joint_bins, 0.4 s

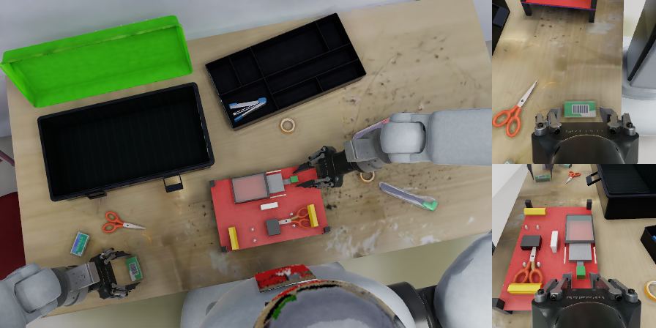R joints 7 35 -101 100 40 5 -18, 294 -115 56, 2 67 -74, 100 -3 0, 28. L joints -7 -7 114 -106 -23 -4 15, 178 295 15, 6 -48 -87, -99 -13 0, 65. Camera 95 49 1343, 20 -4 -98, -21 -98 0

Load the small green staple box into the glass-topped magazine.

128 128 128 128 128 128 128 0 128 128 128 128 128 127 129 61
